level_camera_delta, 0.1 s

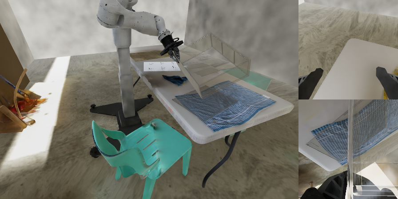R 176 275 827, 45 67 -59, 87 -47 12, 3. L -121 172 1911, 60 55 58, 70 -1 -72, 82. Camera 471, 0 55 84, 100 0 0

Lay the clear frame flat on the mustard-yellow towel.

R521503529496487499497 L496503500499500500500
